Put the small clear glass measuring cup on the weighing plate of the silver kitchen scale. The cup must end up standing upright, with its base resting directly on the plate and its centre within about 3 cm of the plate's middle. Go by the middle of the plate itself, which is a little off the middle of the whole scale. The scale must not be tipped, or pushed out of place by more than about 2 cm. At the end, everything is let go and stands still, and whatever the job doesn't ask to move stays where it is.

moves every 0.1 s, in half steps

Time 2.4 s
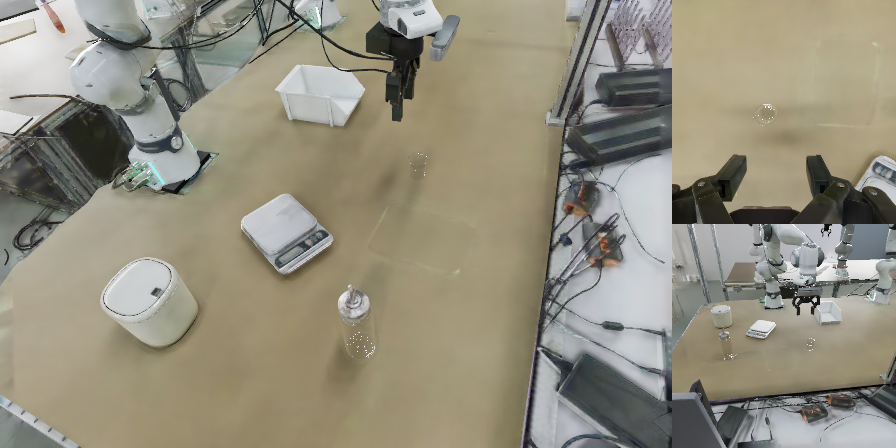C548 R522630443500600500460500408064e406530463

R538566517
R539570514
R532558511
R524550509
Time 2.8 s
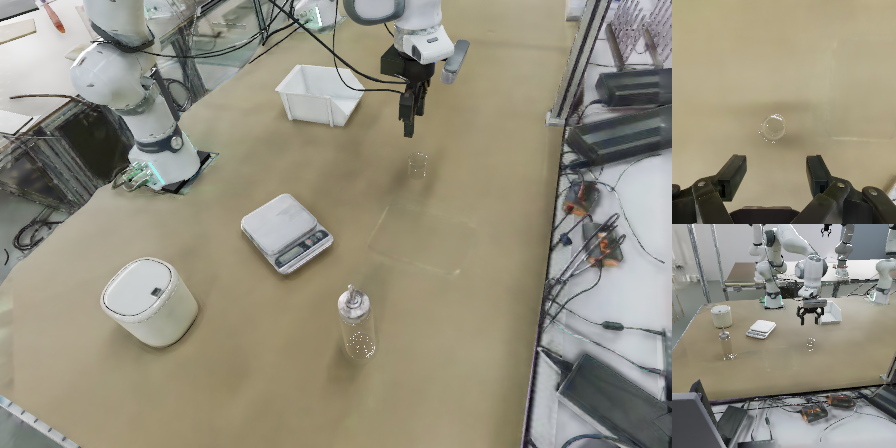C548 R529644446500600500460500408064e415537462

R517536506
R513530502
R508526502
R508532502
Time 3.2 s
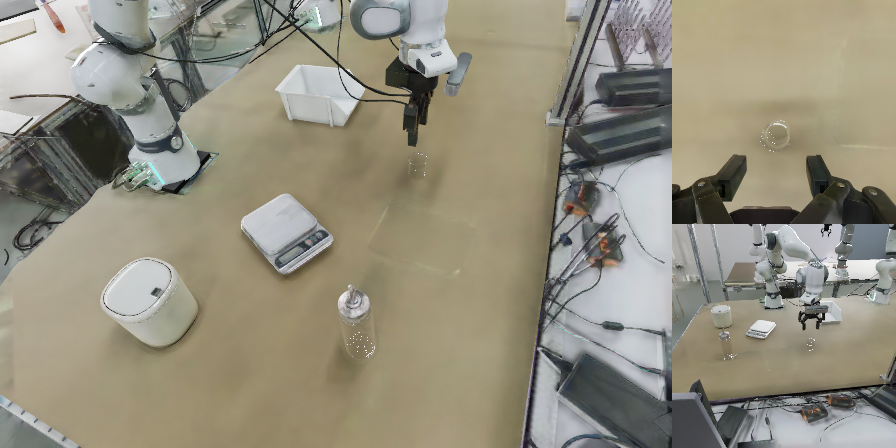C548 R531652448500600500460500408064e419541462

R508528502
R506516499
R504512500
R504514500
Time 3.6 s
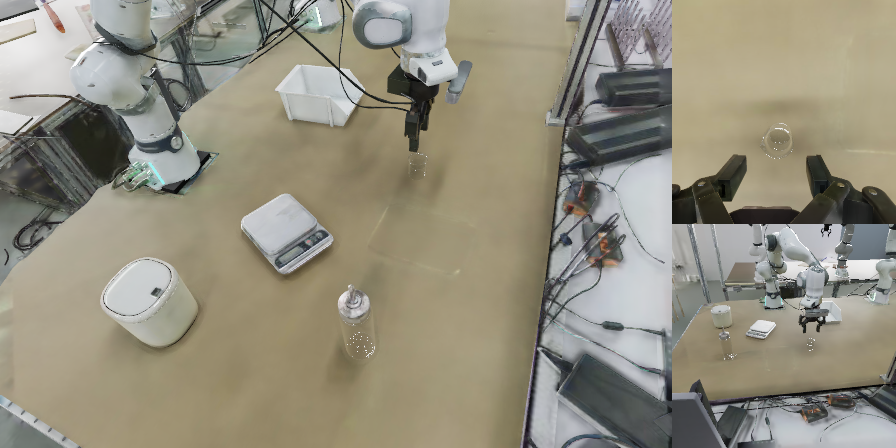C548 R532656448500600500460500408064e420543462

R505516501
R506514499
R506512499
R503506498
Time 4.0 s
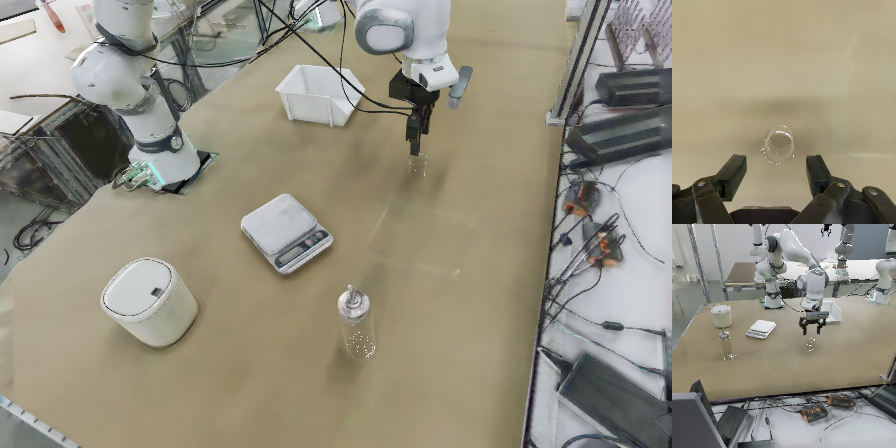C548 R533659448500600500460500408064e422545462

hold
hold
hold
R498524501
R495548503
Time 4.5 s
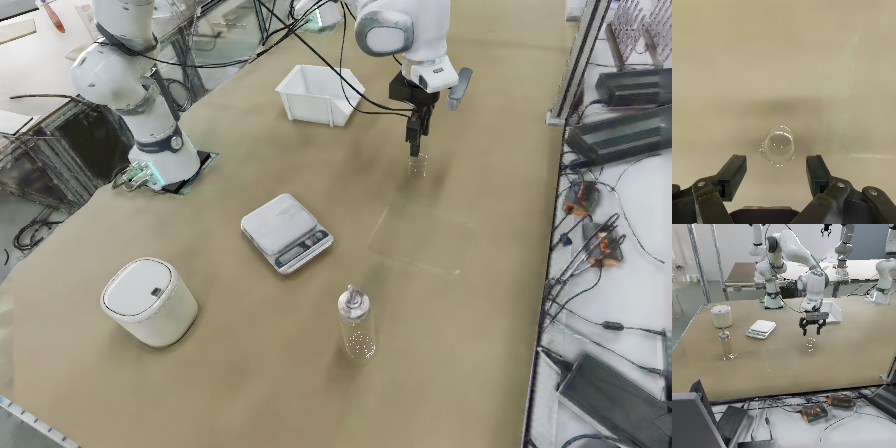C548 R533660448500600500460500408064e422545462

R497544502
R499534498
R501524497
R500534500
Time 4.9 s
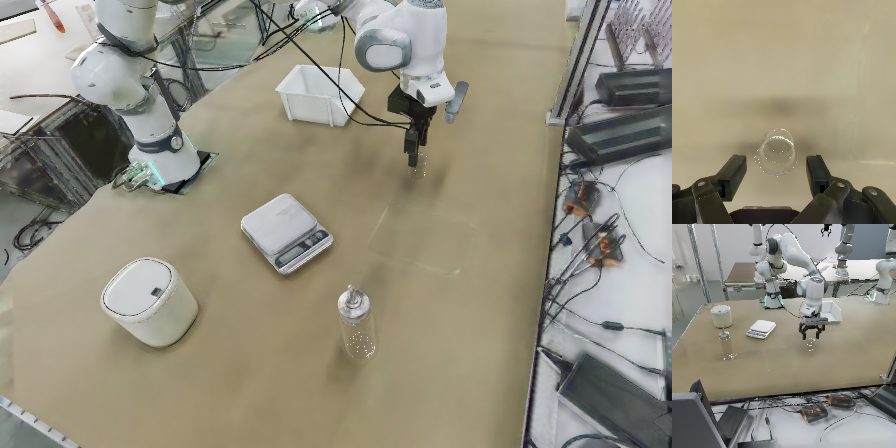C548 R532669449500600500460500408064e424548461

R503534501
R502518499
R502512499
R501514497
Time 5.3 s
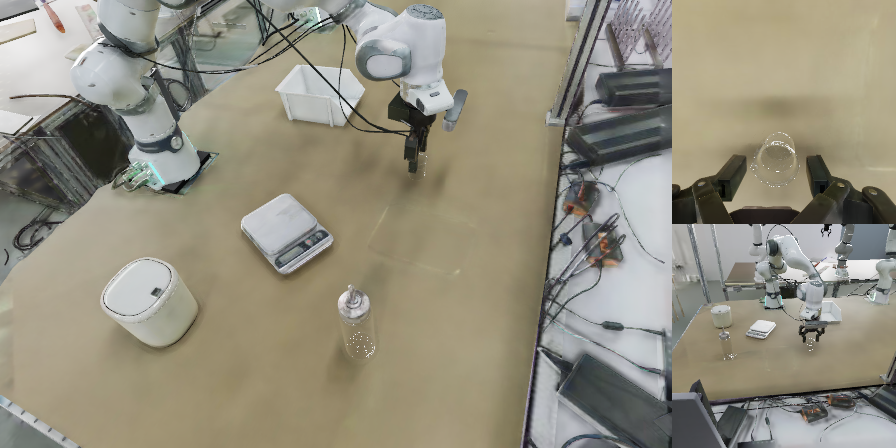C548 R532674449500600500460500408064e425550461

R502518499
R502516499
R502514499
R502510499
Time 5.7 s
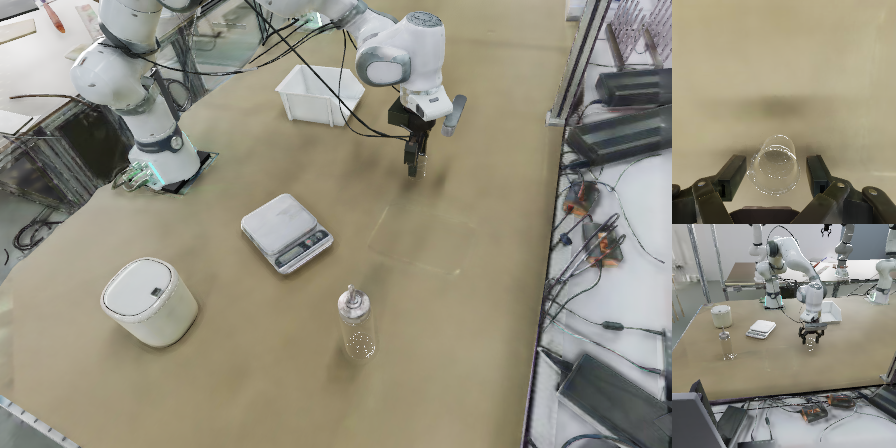C548 R532676449500600500460500408064e426551461

R502506499500500500460
R502500499500500500460
R502500499500500500460
R500500500500500500460
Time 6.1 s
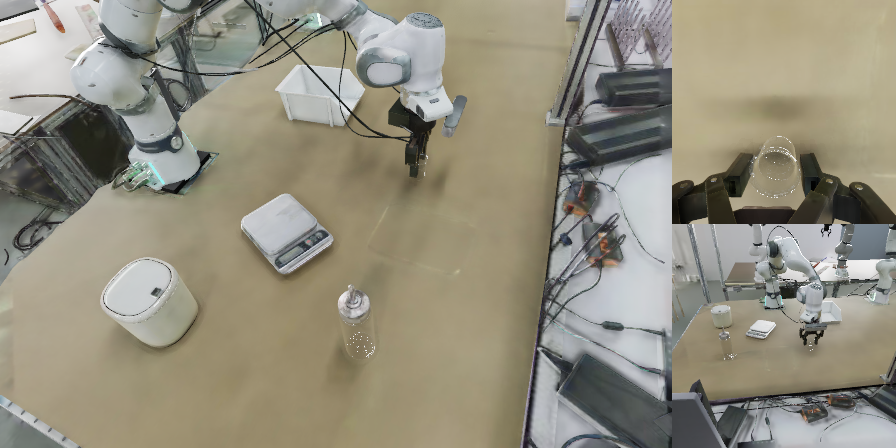C548 R532677448500600500460500408050e426551461

R500502500500500500460
R500502500500500500460
R500502500500500500460
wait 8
R500476500
R500452500
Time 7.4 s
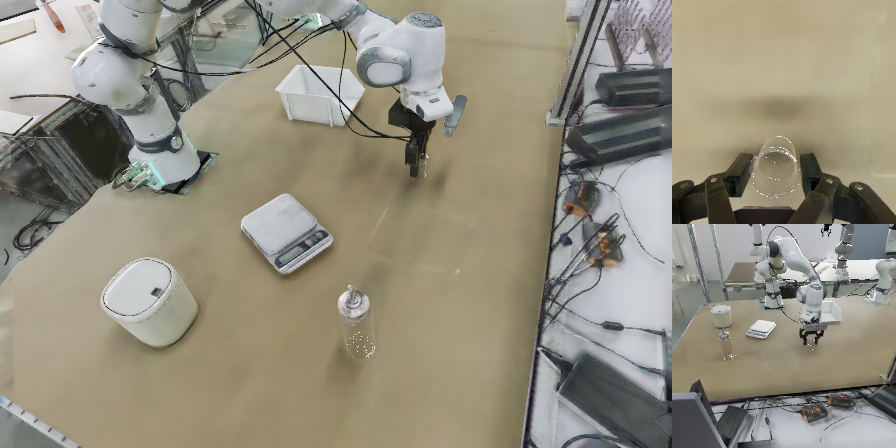C548 R532677448500600500460500408050e426551461

R485418495
R471402489
R474440492
R489482497
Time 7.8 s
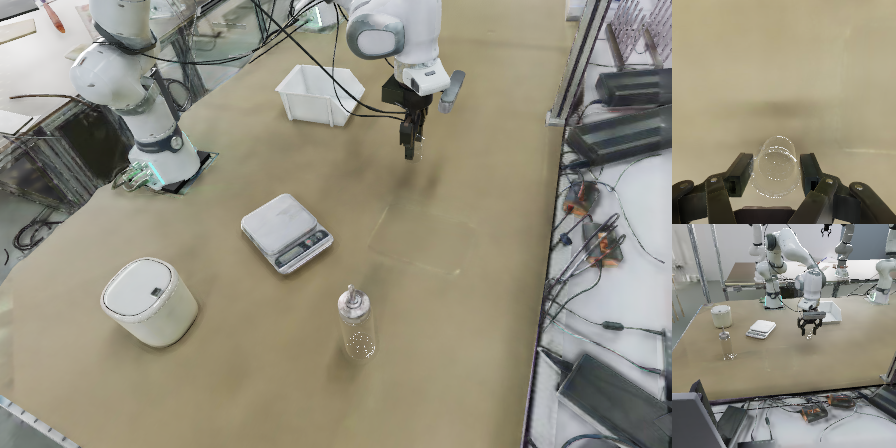C548 R529660446500600499460500408050e419542462

R500510504
R504500502
R500486500
R498490501
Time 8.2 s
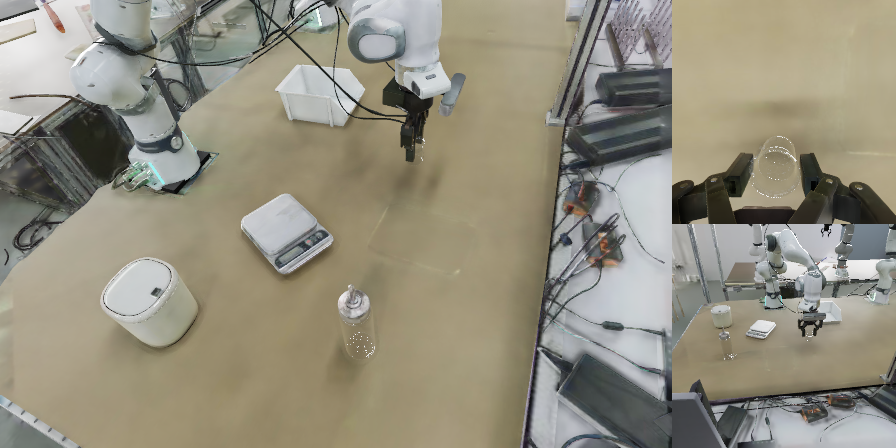C548 R529662447500600500460500408050e420543461

R497494502
R498494501
R498494501
R498494501
R498494501
R498494501
R498494501
R498494501
R498496501
hold
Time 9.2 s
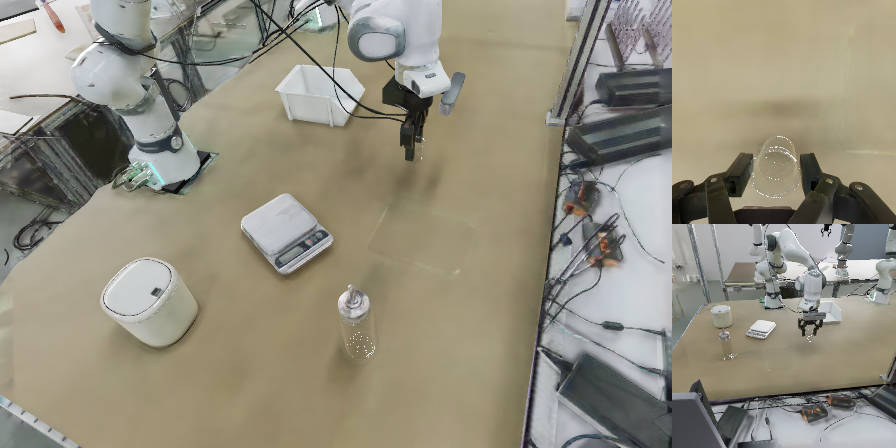C548 R529662447500600500460500408050e419542461

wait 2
R474490487
R448480475
R451480476
R453488479
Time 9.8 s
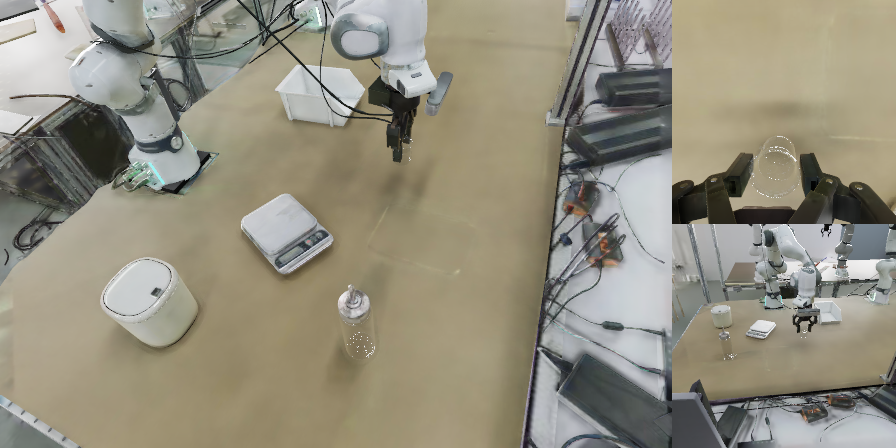C548 R521658443500600500460500408050e413536461

R449498481
R434494467
R453490475
R456496480
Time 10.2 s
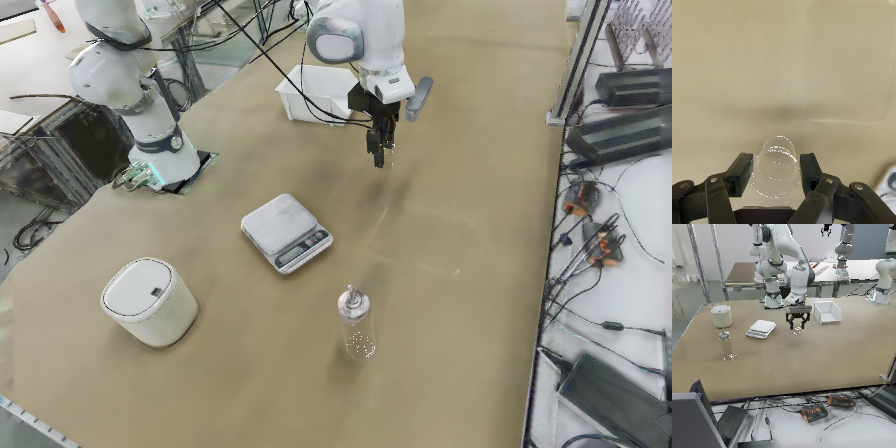C548 R510657438500600500460500408050e407531460

R450502478
R431498466
R454492476
R458498483
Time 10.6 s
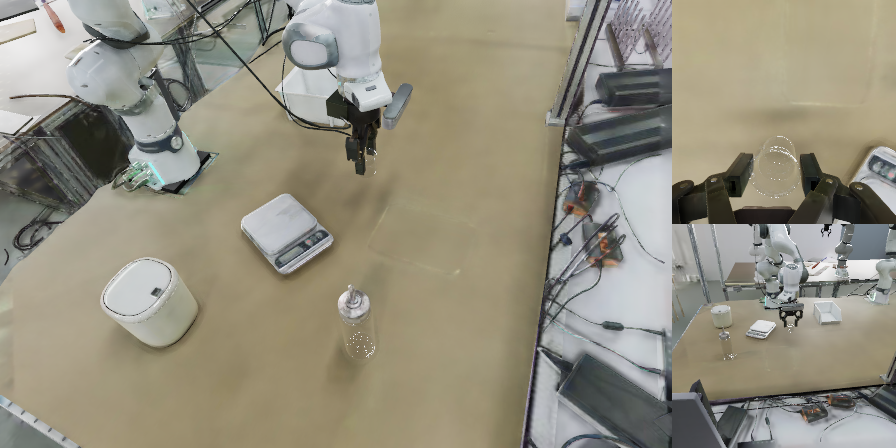C548 R499656432500600500460500408050e400527460

R452502477
R430500464
R453494475
R458498483
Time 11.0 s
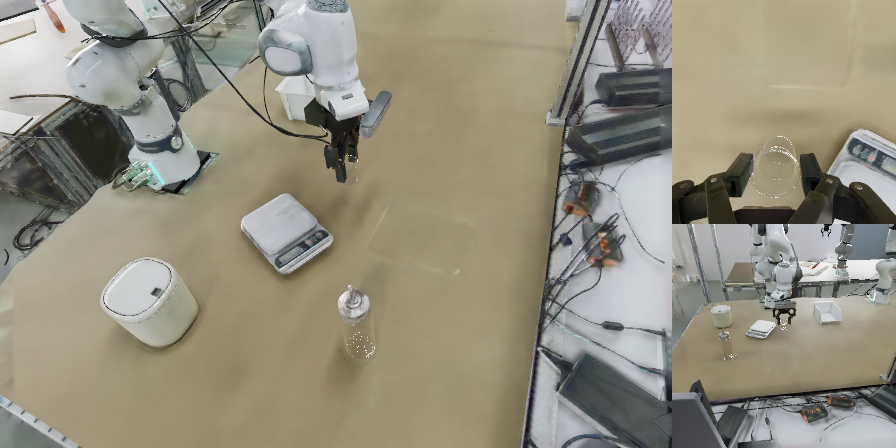C548 R488656427500600500460500408050e393523461

R452502477
R431502466
R453496475
R458498483
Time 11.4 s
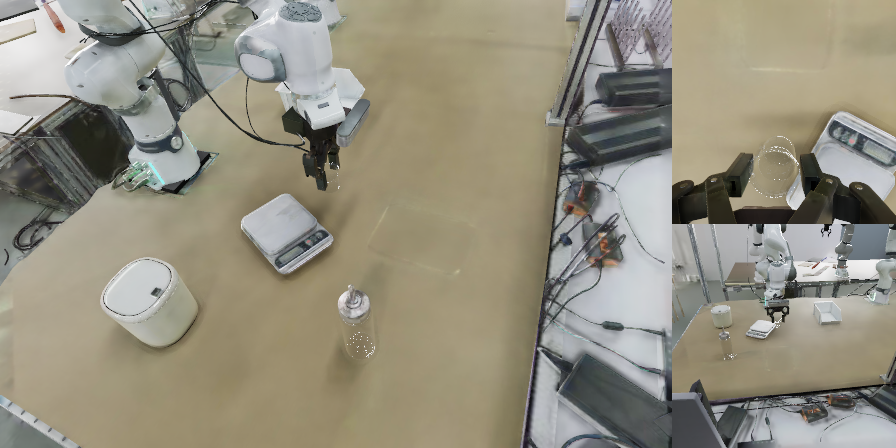C548 R477656422500600500460500408050e386520461

R452502477
R433502465
R454498476
R458500480
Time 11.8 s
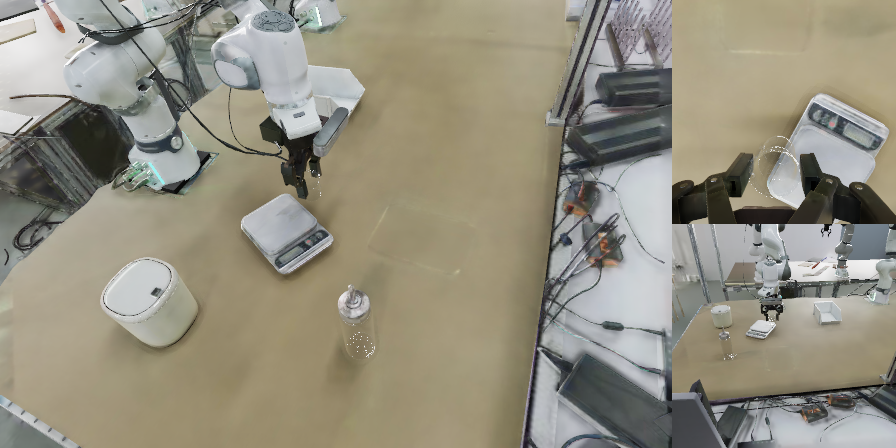C548 R466657417500600500460500408050e380518462

R449502477
R430504464
R454500476
R461508481
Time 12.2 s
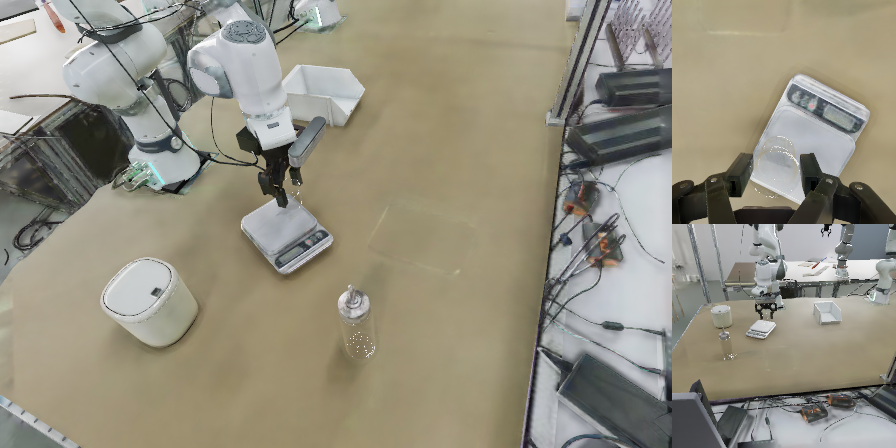C548 R455657412500600500460500408050e375517463

R460514479
R449516472
R466508481
R483514491
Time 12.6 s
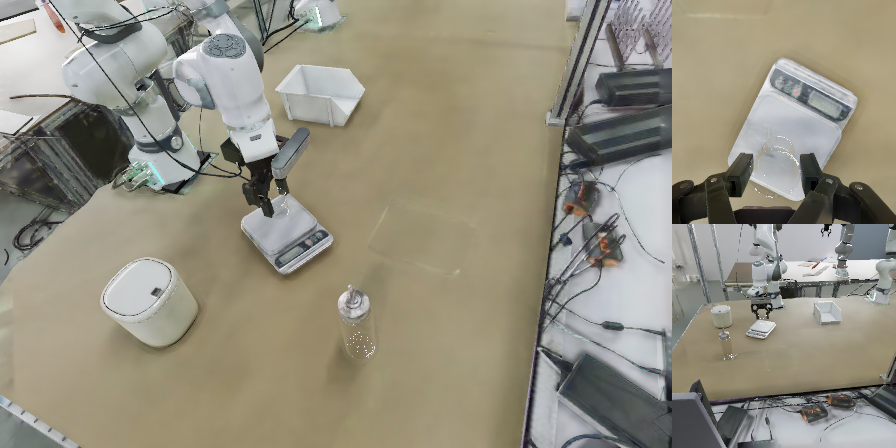C548 R447660408500600501460500408050e373517462

R492522495
R493526492
R496520493
R497512495
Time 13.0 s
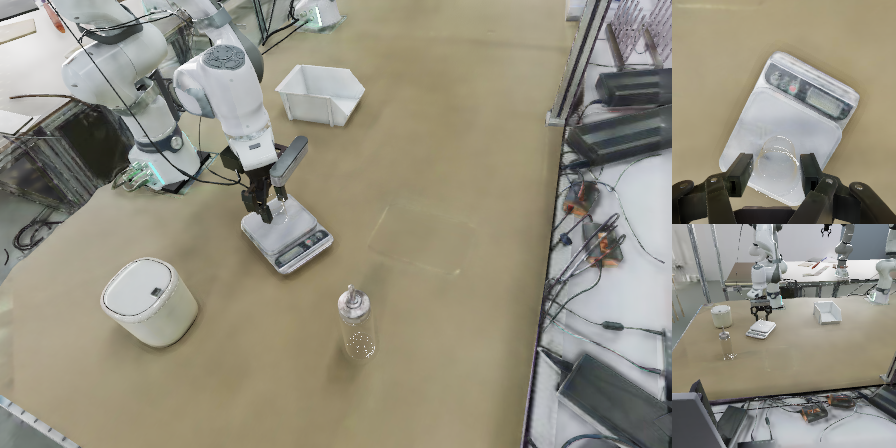C548 R445664407500600500460500408050e375517461

R499512498
R501514497
R502516496
R502514496
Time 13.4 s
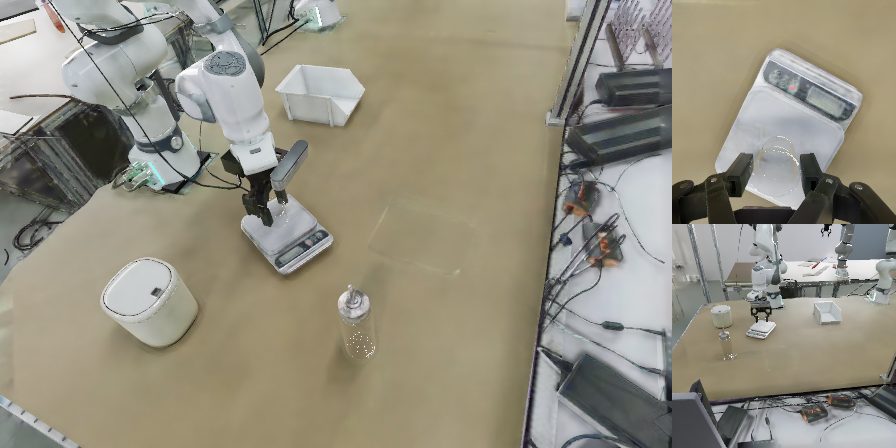C548 R445667407500600500460500408050e377518460

R503508498
R500506500
R500506500
R500506500
R500506500
R500506500
R500506500
R500506500
R500506500500500500514
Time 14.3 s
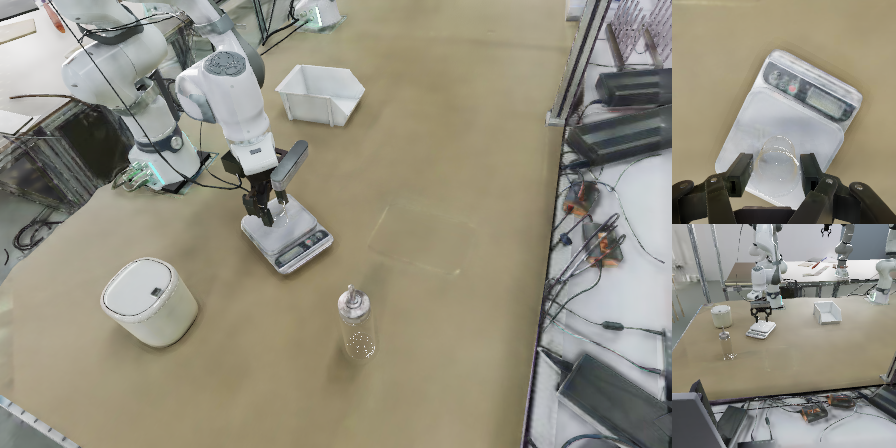C548 R445667407500600500460500408050e377518460

R500506500500500500513
R500506500500500500513
R502504499500500500510
R503498498
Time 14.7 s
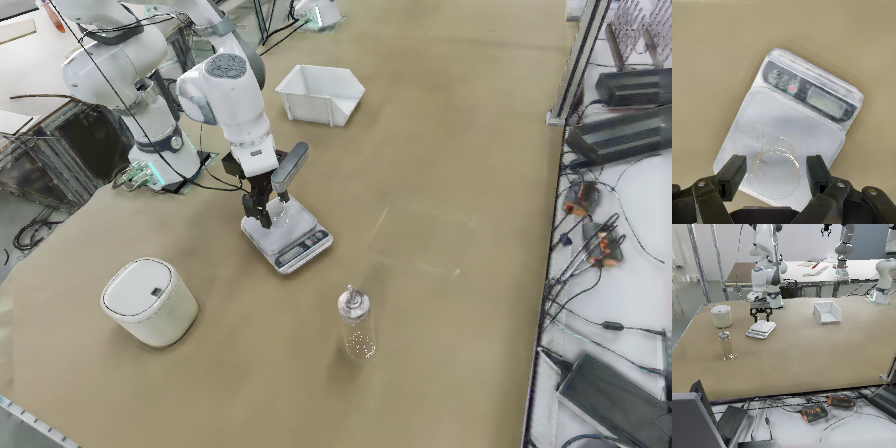C548 R445668407500600500460500408063e377518459

hold
hold
hold
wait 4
R500474500
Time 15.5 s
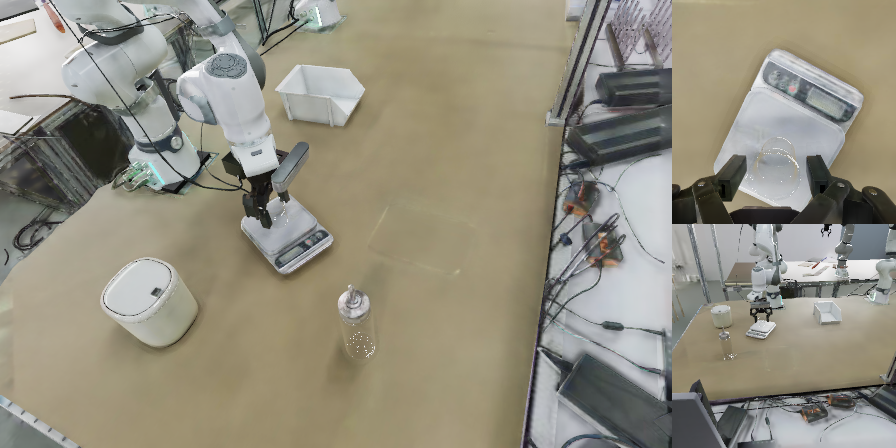C548 R445668407500600500460500408064e377518459

R500450500
R498410501
R494394501
R496398500
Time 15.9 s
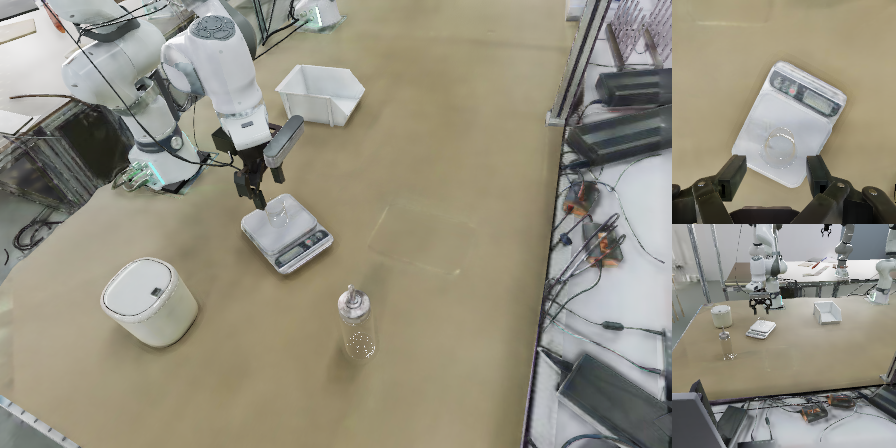C548 R446649407501600501460501408064e366515466

R496412500
R496458498
R497488499
R497508499
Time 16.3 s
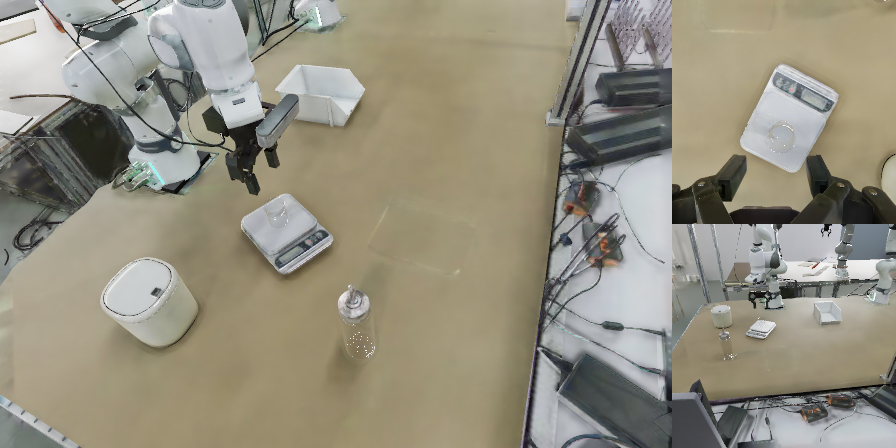C548 R446641407500600501460501408064e360515470

R499504498
hold
hold
hold
hold
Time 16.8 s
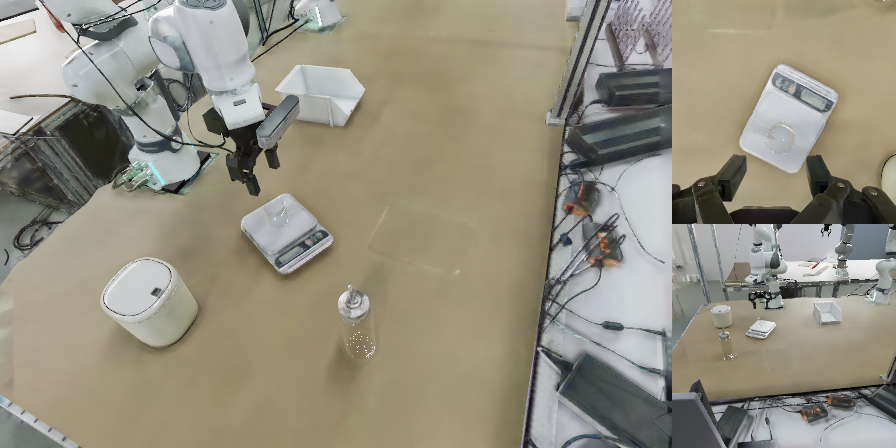C548 R446641407500600501460501408064e361515470

hold
hold
hold
hold
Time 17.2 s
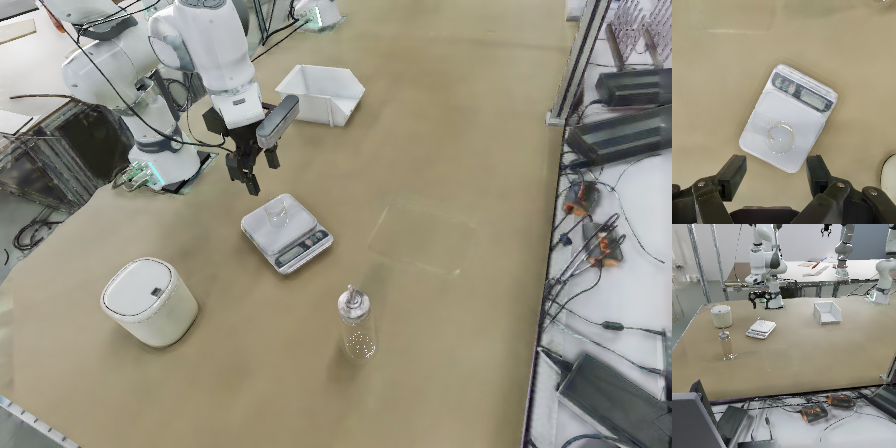C548 R445641407500600500460500408064e360515470

hold
hold
hold
hold
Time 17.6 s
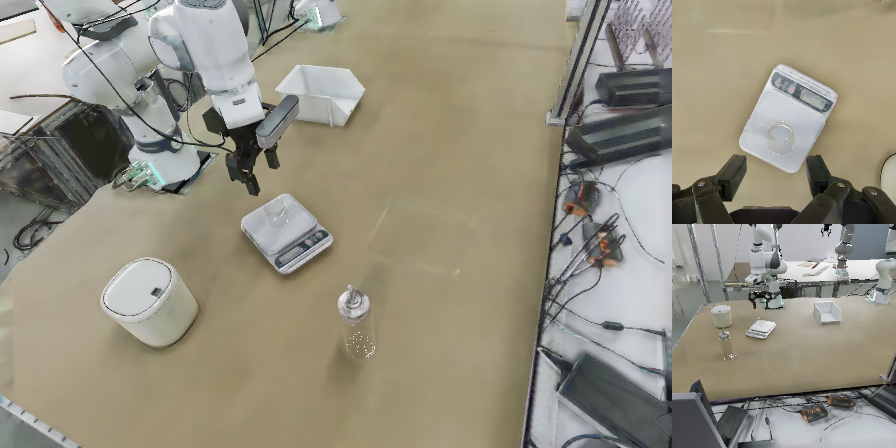C548 R445641407500600500460500408064e360515470

done
